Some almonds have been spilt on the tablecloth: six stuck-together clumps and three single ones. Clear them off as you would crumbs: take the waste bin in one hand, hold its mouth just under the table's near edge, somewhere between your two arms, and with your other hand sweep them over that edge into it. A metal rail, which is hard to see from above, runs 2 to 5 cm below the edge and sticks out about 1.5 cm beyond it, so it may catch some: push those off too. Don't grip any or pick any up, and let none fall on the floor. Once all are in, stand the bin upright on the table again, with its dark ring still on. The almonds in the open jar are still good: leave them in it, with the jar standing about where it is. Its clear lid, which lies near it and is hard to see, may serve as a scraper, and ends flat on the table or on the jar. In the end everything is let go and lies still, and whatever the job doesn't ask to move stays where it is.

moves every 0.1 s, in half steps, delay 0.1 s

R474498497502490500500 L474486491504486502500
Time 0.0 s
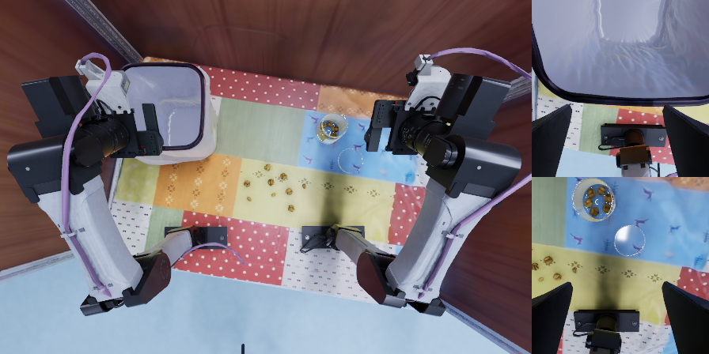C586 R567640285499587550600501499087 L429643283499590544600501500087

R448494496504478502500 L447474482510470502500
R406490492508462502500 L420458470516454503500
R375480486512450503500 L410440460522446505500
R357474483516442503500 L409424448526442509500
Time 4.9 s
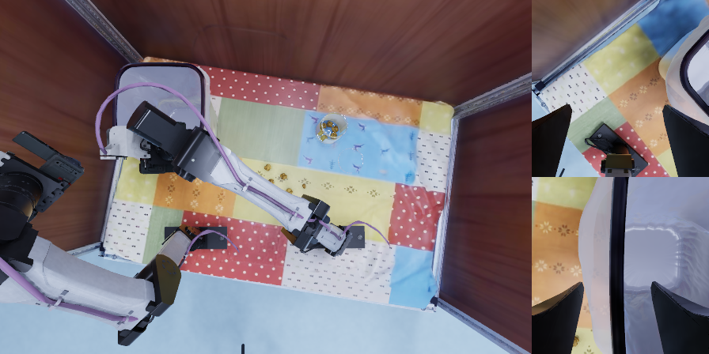C586 R435659279430571509501487599058 L396624262455576548573501568087

R496522510498508494469
R496516510500508496478
R496508510500508498461
R496504510502508500473
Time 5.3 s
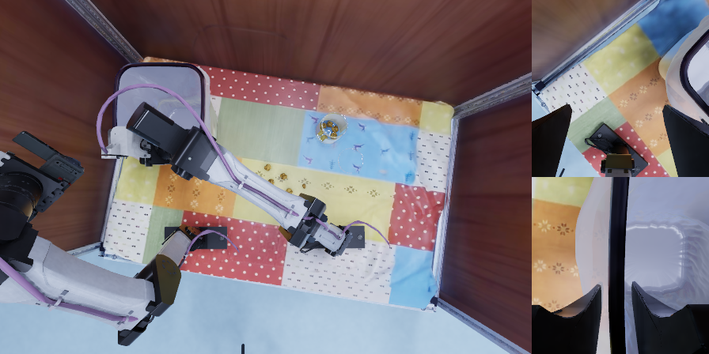C586 R435661280432573510502488599012 L396624262455576548573501568087

R496504508500506500489
R496504506500504500489
R498486502500502500489
R502466500
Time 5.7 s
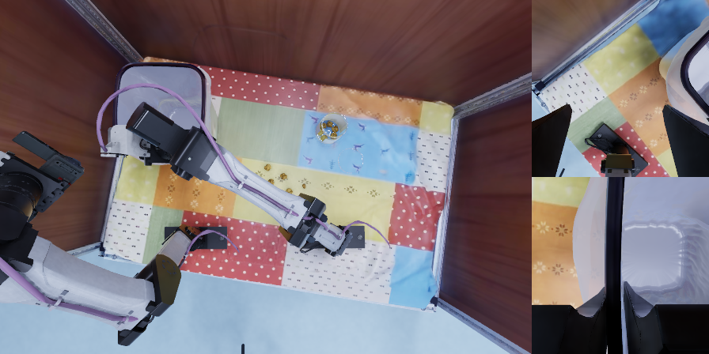C586 R434661280432573511504489599012 L396624262455576548573501568087

R514448495502500504490
R522430493502500508490
R535418488505500512490
R545404488505500514490
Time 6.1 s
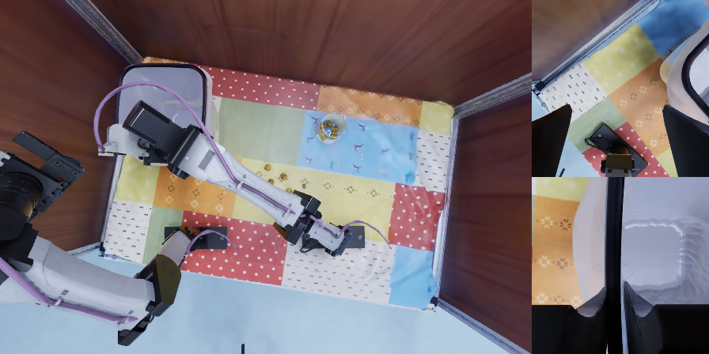C586 R437659279435576509504492600012 L396624262455576548573501568087

R565400483503504512490
R587388476498508508490
R591386476498510510490
R583390480501510512490
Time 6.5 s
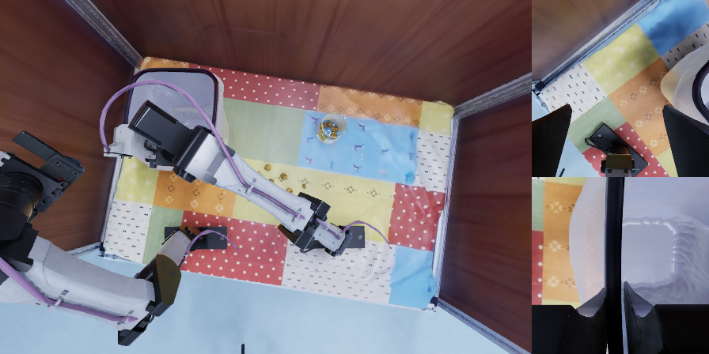C586 R446654275440579507508497600012 L396624262455576548573501568087

R553404487505506516490
R536418492507502516490
R522430495509500518490
R518430497511498518490
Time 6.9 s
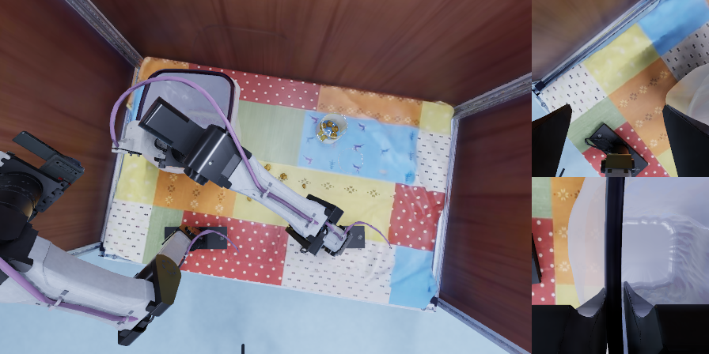C586 R451651274441580508512499599012 L396624262455576548573501568087

R518432497511496518490
R518432497511496518490
R516436497511496516490
R512450495511496512490
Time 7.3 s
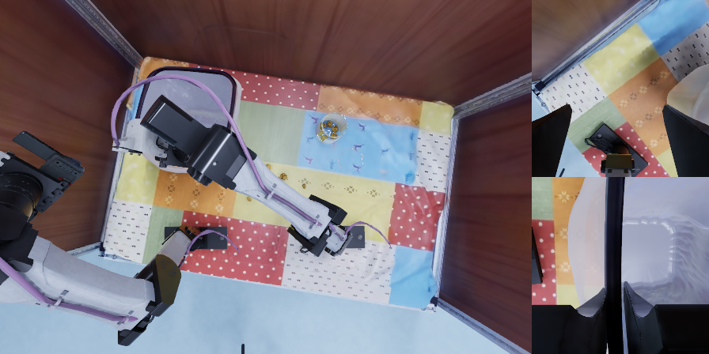C586 R453646274437577510512498599012 L396624262455576548573501568087

R504470496506496508490
R498490500
hold
R498504502
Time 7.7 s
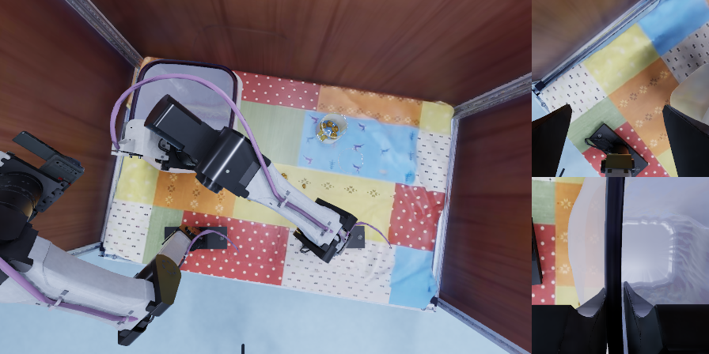C586 R453642274434575510511496599012 L396624262455576548573501568087

R498504502
R498504502
R498504502
R498504502
R498504502
R498504502
R500504502
R500504502
R526502489500508498490
R553502475500514498490
R604496447500526494490
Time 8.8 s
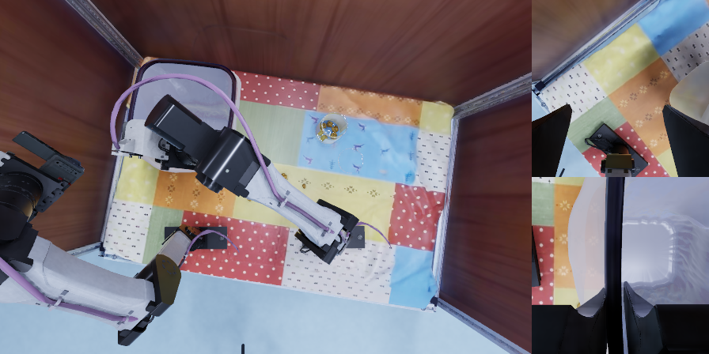C586 R454643274434574511511495599012 L396624262455576548573501568087

R639480427502538496490
R640474401504544498490
R627480382504546500490
R596498359498542500490
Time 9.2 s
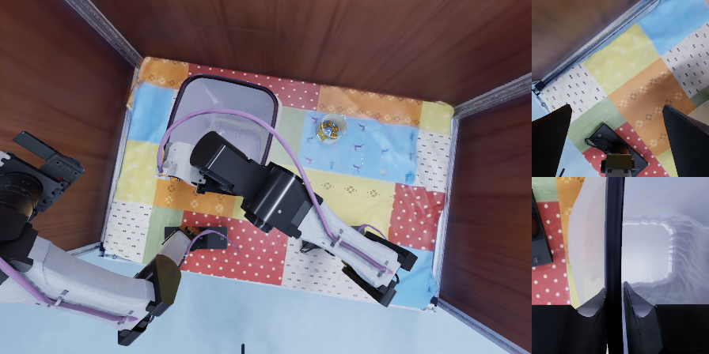C586 R476639257437574523527493596012 L396624262455576548573501568087

R575514352492544498490
R561522353490536494490
R557526357490532492490
R548522364492518494490
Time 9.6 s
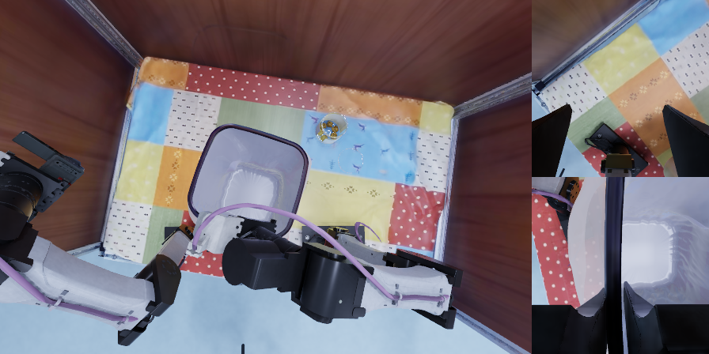C586 R487638226437575521531499595012 L396624262455576548573501568087

R542520364494510498490
R536518364494502500490
R531518360494500498490
R523518359494502500490
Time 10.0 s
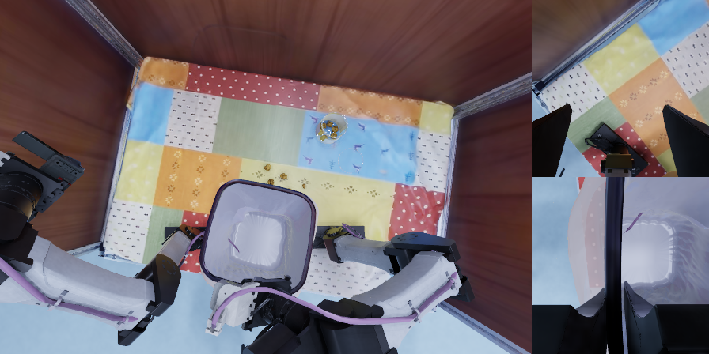C586 R494638197436576507518507598012 L396624262455576548573501568087

R509514355494506502490
R495506350492510506490 L513514523502516500500
R491502350490516508490 L526528547504534500500
R485504349490516510490 L549548568506556498500
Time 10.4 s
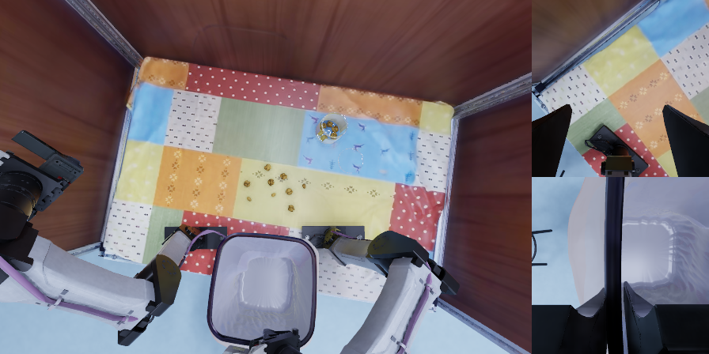C586 R497640168437578496509513599012 L395626264456575550576501565087

R481508349488516511490 L570556577508570498500
R479534353492516510490 L588556574512578497500
R477556355496516510490 L597556572514582497500
R476594373508516508490 L607556563516582499500
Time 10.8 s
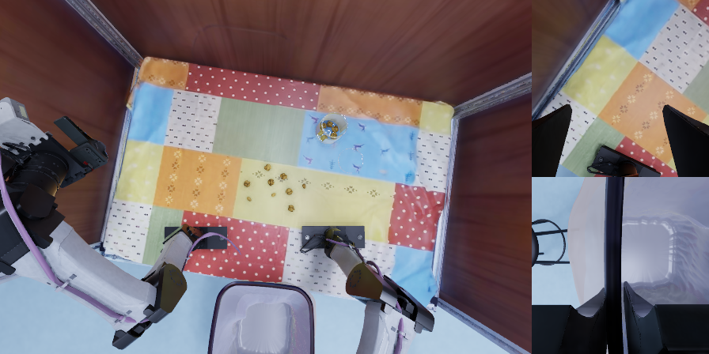C586 R496644140436576490509521597012 L405635277477572566594497535087

R477620391516518505490 L613558557516584499500
R476636409522518505490 L618560546518584499500
R478642415524518507490 L620560540520582499500
R478646425522516507490 L625560528520582499500
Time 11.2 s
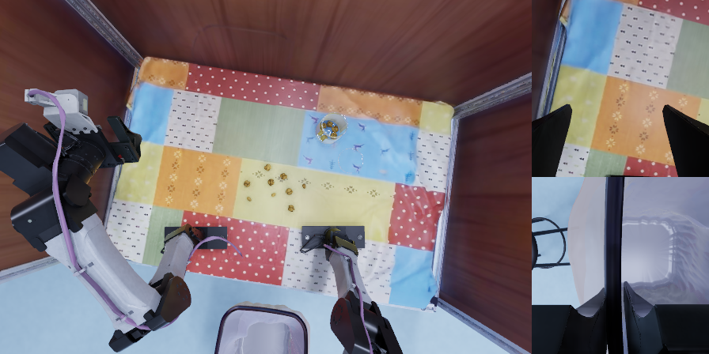C586 R494666121439579498513513598012 L420645287506566575600497495087

R481652435522516509490 L629560520522582499500
R484658455521512511490 L631562508524582499500
R487664469521508511490 L632564500526582497500
R492674492523504511490 L633566486526582495500
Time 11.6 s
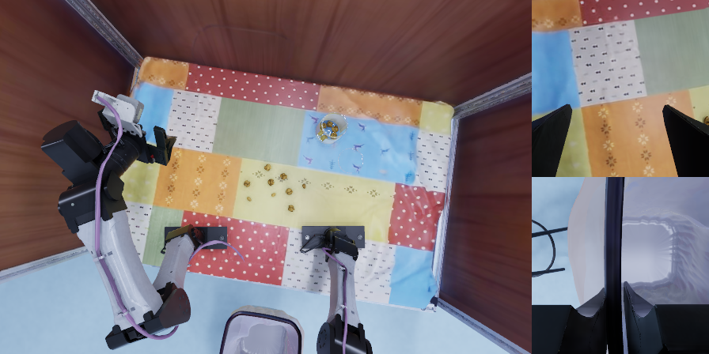C586 R491690107439579502517511598012 L438656291535557574590500457087

R499692518530502509490 L633566478526580493500
R504704534534502508490 L633568466528580491500
R508702542534502506490 L632568456527580489500
R510672550532500506490 L629572440525580485500
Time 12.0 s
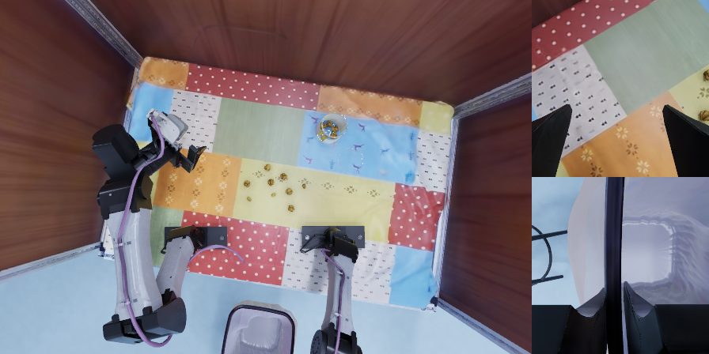C586 R490715104438579504517507598012 L454667290560548564571505429087

R511642558530500509490 L627574432525580483500
R512596584526500509490 L622578416523580479500
R513566604525500511490 L618582406519580475500
R516538621526500509490 L607592391509578470500
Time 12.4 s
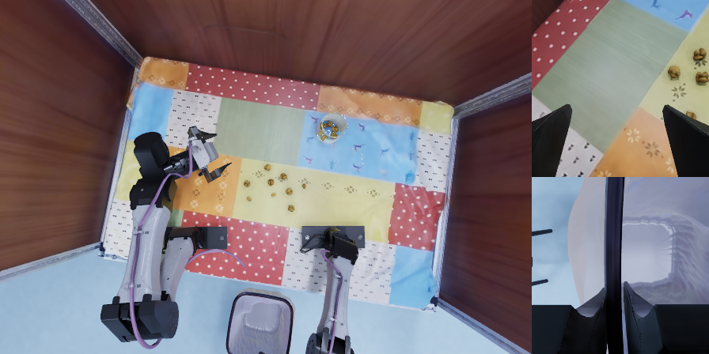C586 R493739110439579508516502599012 L474682281586535537535513407087

R512500620522500509490 L599594381502578466500
R498470576513500513490 L586592372494572462500
R486460543507502516490 L574586368490566458500
R485470529509502514490 L554568379484552461500
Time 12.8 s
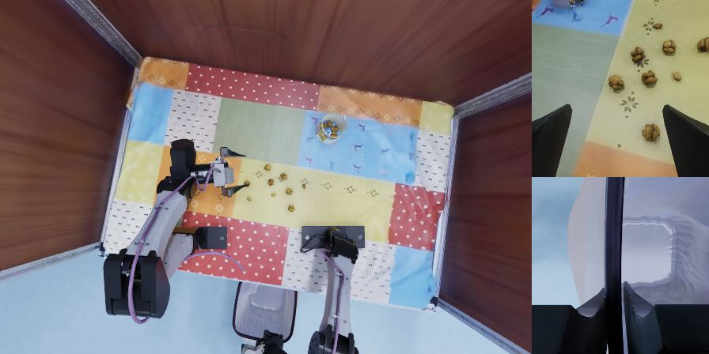C586 R496741120440579511515498599012 L488699265597522503501507400087

R492484534513502511490 L539552392480542463500
R494490538515502511490 L522520425487528473500
R494490538515502511490 L514500449493518480500
R494488534513502511490 L508486468499510486500
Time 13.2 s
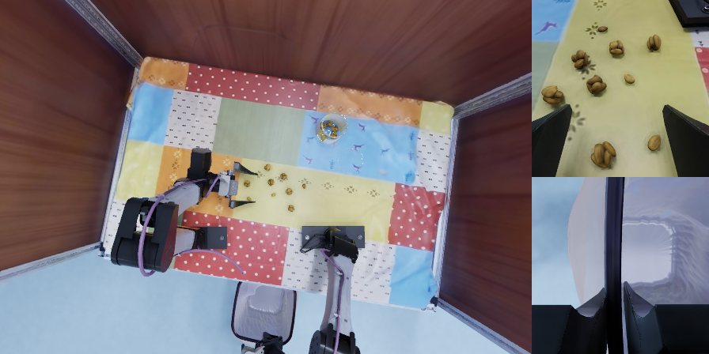C586 R495741121439578512515497599012 L492707254599511487487500401087

R491486520508500510490 L507490474499508488500
R492488510504500508490 L505492476498506490500
R496494502 L505496472494506492500
L503498476494506494500
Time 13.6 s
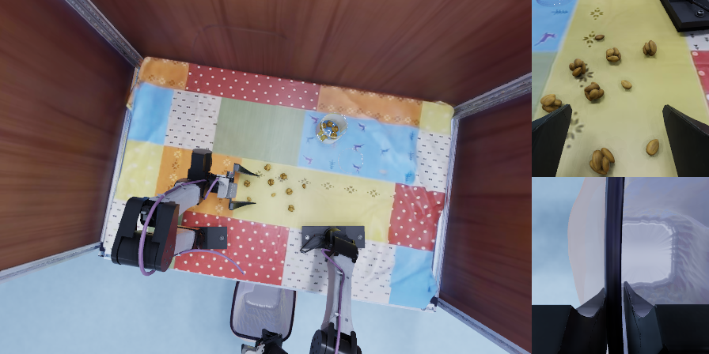C586 R494738124435575514516495599012 L493706253599507485485502401087

R502504504 L501498486494504496500
R502504504 L500498494
R504504502
hold
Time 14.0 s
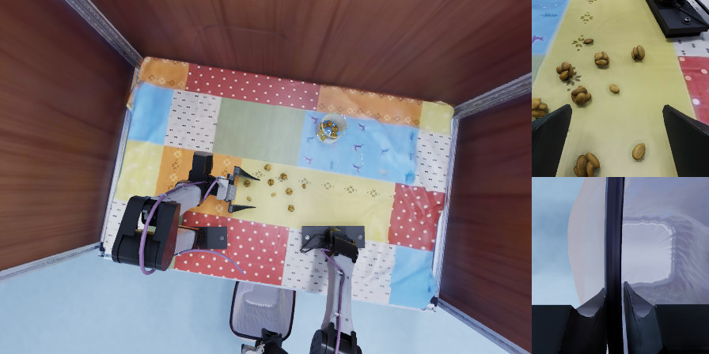C586 R494739124435575515516495599012 L493706250598505483483498401087

L500500506
L500500508
L500498510
L502496510
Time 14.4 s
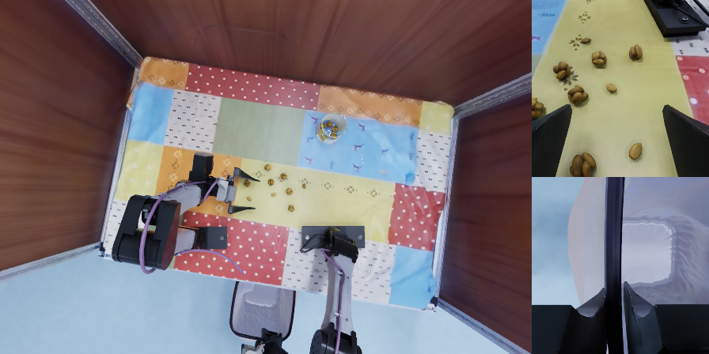C586 R494739124435575515516495599012 L493706250598505483483499401087

L500498508
hold
hold
hold
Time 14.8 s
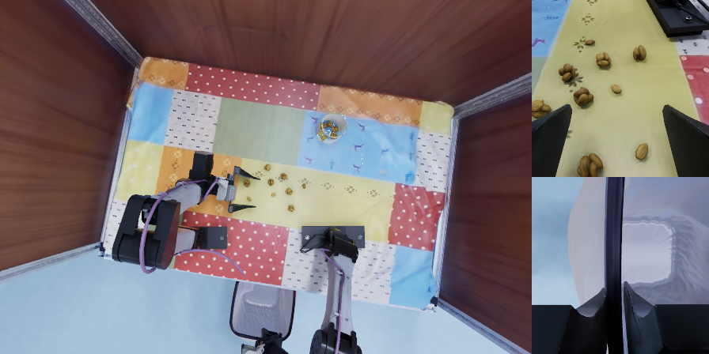C586 R494739124435575515516495599012 L493706251598505483483501401087

hold
hold
hold
hold
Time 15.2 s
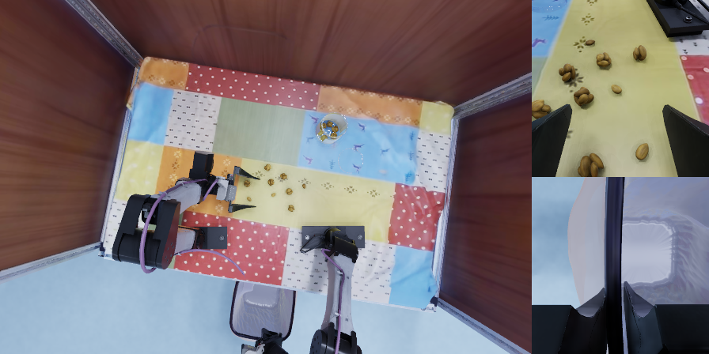C586 R494739124435575515516495599012 L493706251598505483483501401087

hold
L500524502
L500548502
L500554500
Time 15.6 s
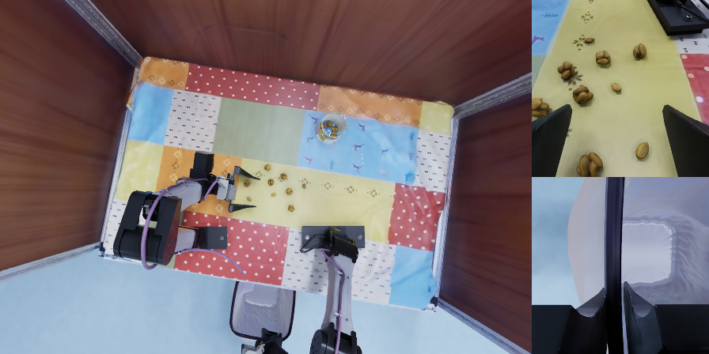C586 R494739124435575515516495599012 L493709251598505483483499402087

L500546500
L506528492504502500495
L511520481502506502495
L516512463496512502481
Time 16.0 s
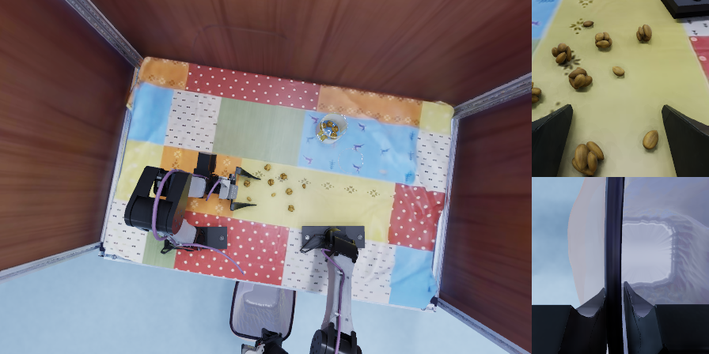C586 R494739124435575515516495599012 L494714252598504481481506402083

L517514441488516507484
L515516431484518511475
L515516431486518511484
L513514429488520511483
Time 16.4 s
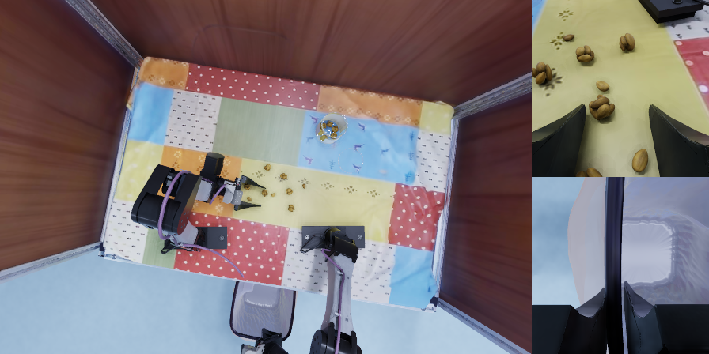C586 R494739124435575515516495599012 L498714245595503470470506405051

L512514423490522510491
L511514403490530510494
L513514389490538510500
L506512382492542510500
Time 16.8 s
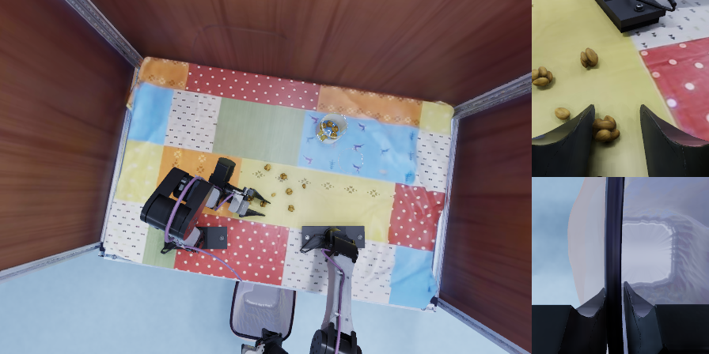C586 R494739124435575515516495599012 L502714232588503453453504412043

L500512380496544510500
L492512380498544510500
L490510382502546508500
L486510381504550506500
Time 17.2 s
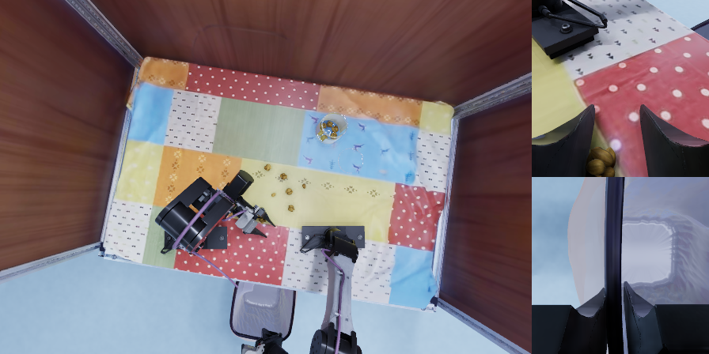C586 R494739124435575515516495599012 L504715215574502432432501426043

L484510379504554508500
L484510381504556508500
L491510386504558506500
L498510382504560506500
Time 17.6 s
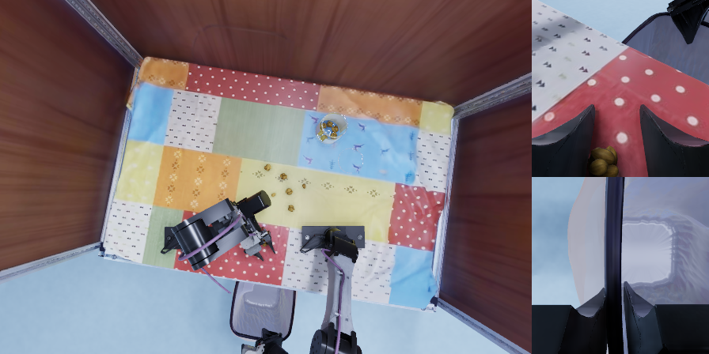C586 R494739124435575515516495599012 L502714192542503409409503458043

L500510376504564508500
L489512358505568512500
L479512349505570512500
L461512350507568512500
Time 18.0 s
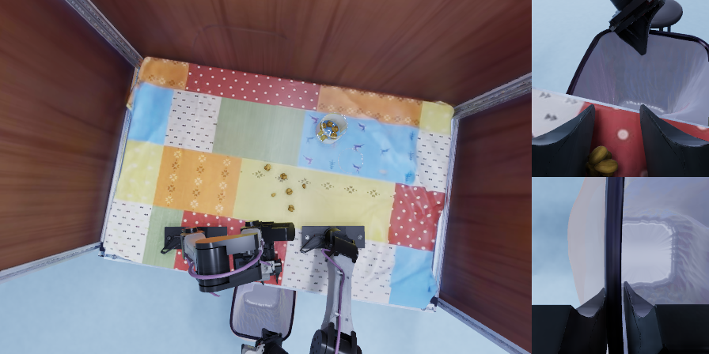C586 R494739124435575515516495599012 L501714168500503400400505500043

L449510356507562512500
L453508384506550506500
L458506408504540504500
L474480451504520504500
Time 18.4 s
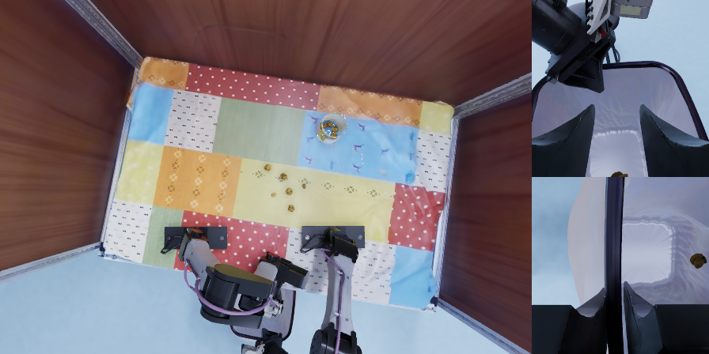C586 R494739124435575515516495599012 L493715146466504406406499534043

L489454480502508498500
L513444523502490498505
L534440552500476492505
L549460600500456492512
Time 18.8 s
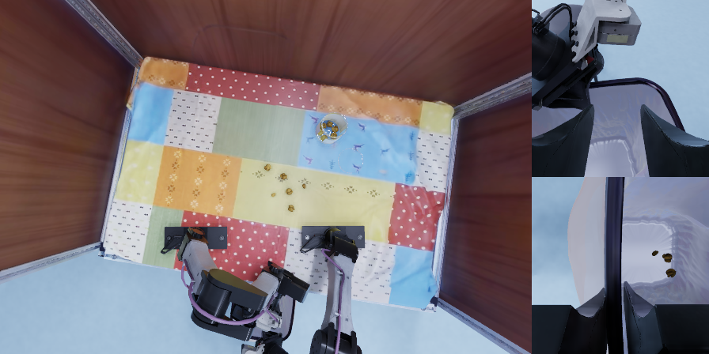C586 R494739124435575515516495599012 L494709146467505406406498533047

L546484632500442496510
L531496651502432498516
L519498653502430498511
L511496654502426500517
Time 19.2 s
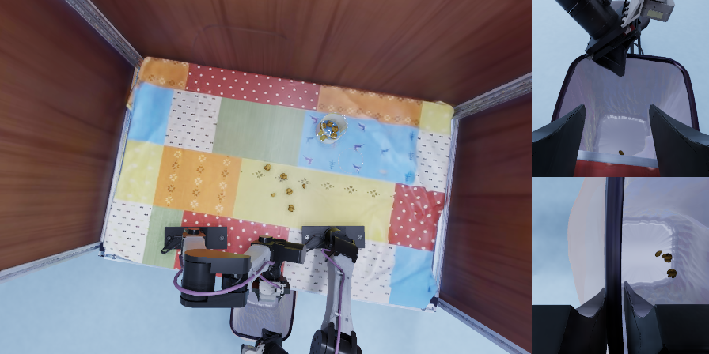C586 R494739124435575515516495599012 L502707170504505400400499496066

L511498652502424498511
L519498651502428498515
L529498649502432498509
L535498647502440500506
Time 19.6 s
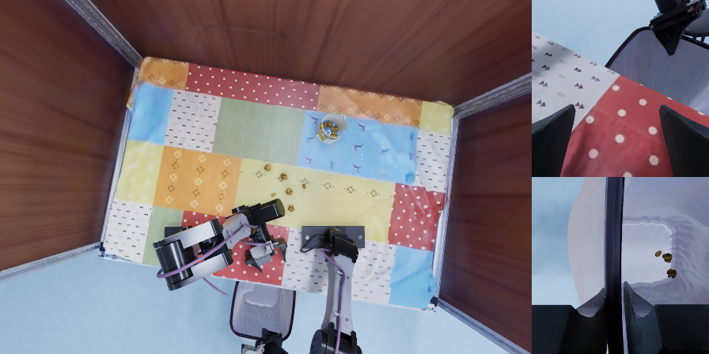C586 R494739124435575515516495599012 L507707197547505412412498453086

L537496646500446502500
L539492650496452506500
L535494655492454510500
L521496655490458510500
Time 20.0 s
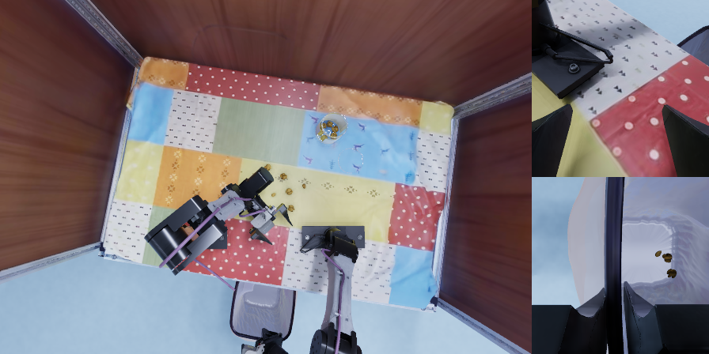C586 R494739124435575515516495599012 L514705223571505430430498429086

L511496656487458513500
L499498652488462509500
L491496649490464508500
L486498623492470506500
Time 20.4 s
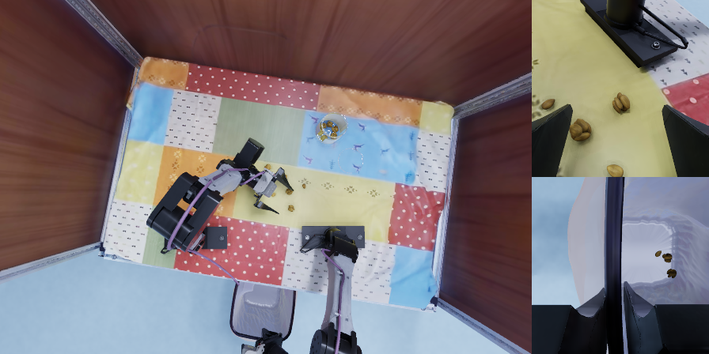C586 R494739124435575515516495599012 L516705247584505446447489416086

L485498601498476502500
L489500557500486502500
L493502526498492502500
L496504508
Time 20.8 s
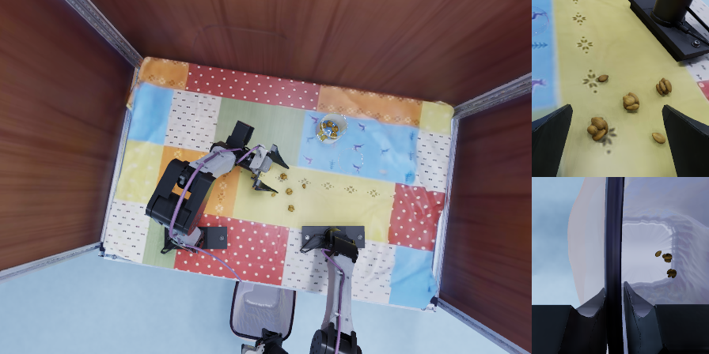C586 R494739124435575515516495599012 L514704262590505457458487410086

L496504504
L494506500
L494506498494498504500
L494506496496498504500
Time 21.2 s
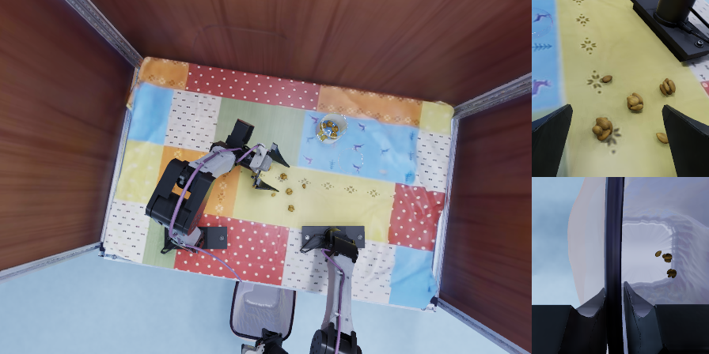C586 R494739124435575515516495599012 L514704263590505457458487410086

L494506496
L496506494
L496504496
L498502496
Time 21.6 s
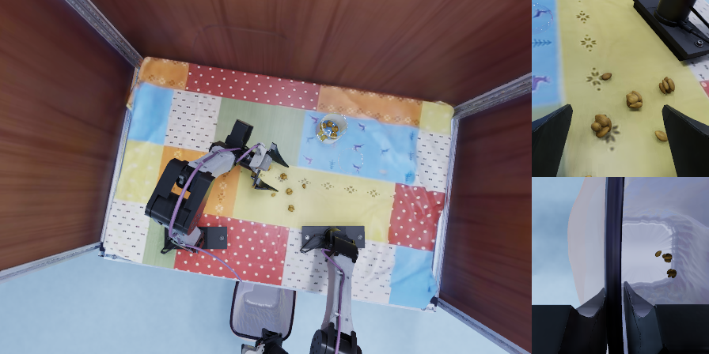C586 R494739124435575515516495599012 L514704262591506458459486410086

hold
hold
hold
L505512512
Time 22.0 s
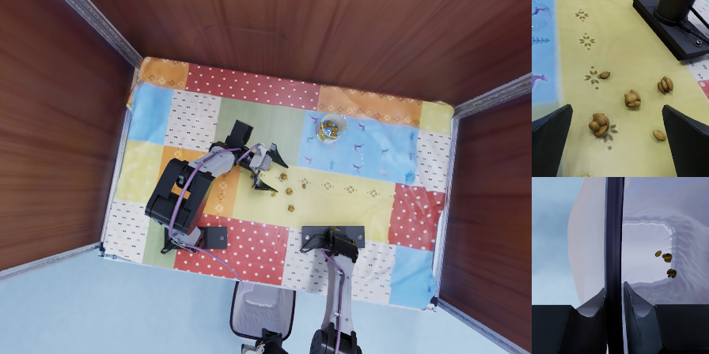C586 R494739124435575515516495599012 L514704262591506458459485410086

L509526524
L509540524
L509540524506500496500
L511530514506502496500
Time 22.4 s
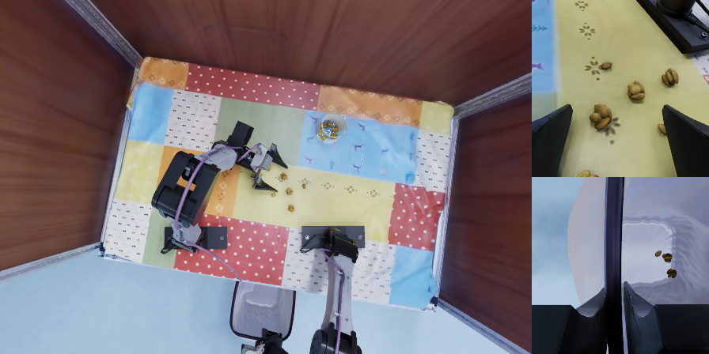C586 R494739124435575515516495599012 L513711262590506458459481411086

L514520509508504494500
L520508497508506496500
L523506481506510498500
L522506467500512502500
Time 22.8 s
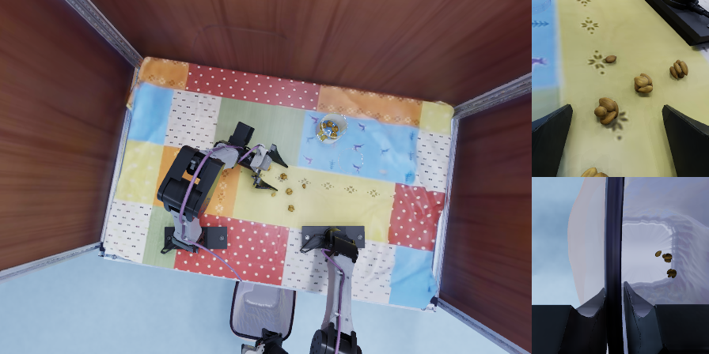C586 R494739124435575515516495599012 L514713263590505457458487410086

L522504453496514502500
L518504451494514504500
L516502447494514504500
L516504447496514506493
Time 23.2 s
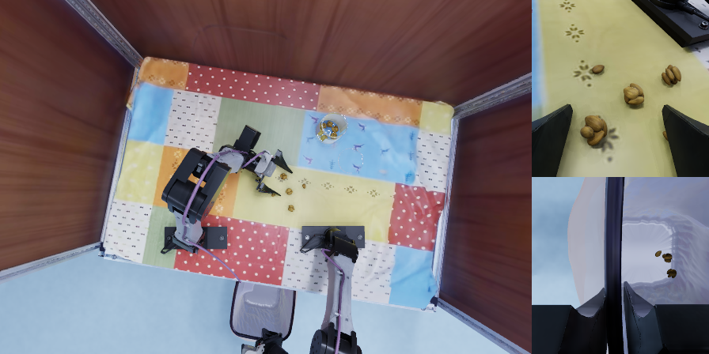C586 R494739124435575515516495599012 L517713258587504451452489413086

L514504447498514506493
L511506445502514504490
L510510447508514500494
L507512446514514495490
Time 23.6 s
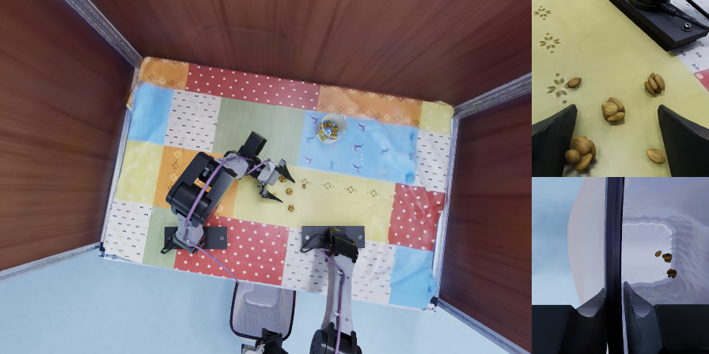C586 R494739124435575515516495599012 L519714250583503444445491417075

L507516444518514493493
L507514426516518497488
L506510410510522502492
L497508394504526506495
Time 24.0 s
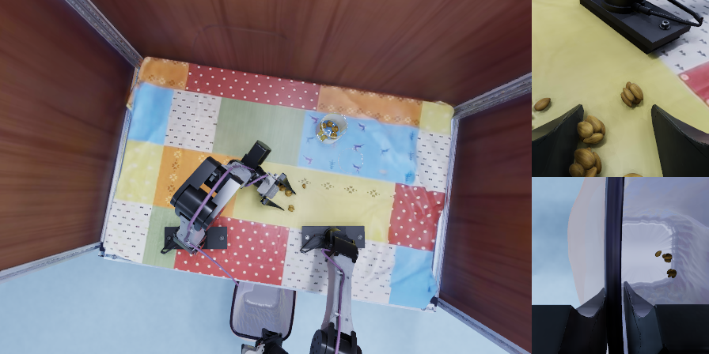C586 R494739124435575515516495599012 L520714241578502438438501422063

L491508390502526508500
L483508393504526508500
L479508391504528508500
L471508391504528508500
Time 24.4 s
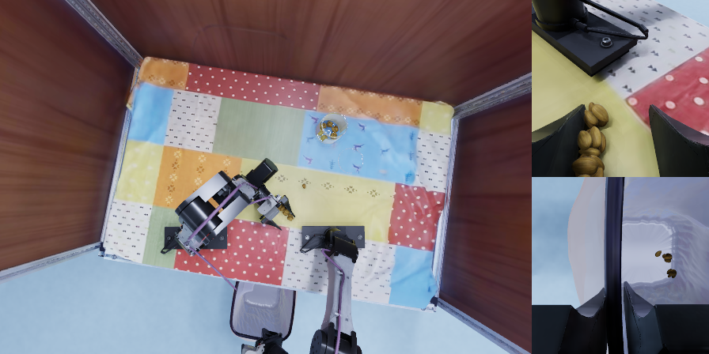C586 R494739124435575515516495599012 L518715223567502426426501433060

L465508390506530506500
L453508390506530506500
L447508388506532506500
L449508404506530504500
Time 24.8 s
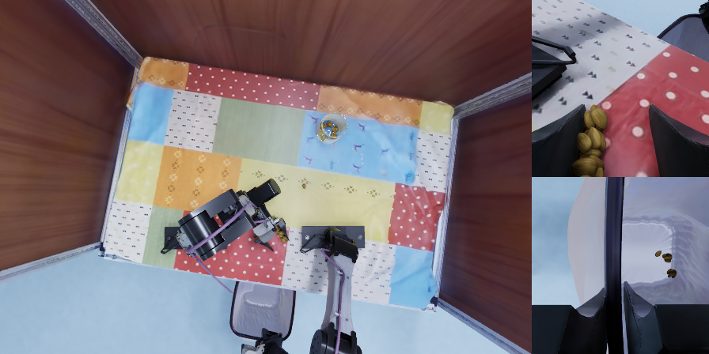C586 R494739124435575515516495599012 L511715204553502415415500447060

L454508420506526506500
L467508441506520506500
L474508453506516506500
L486508457506518506500
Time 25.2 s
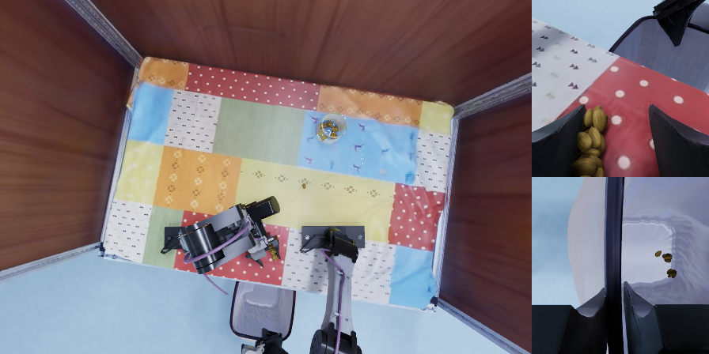C586 R494739124435575515516495599012 L503715190538502407407501462060

L490508454506520506500
L497506434506532506500
L504506416506542504500
L505506384506558504500
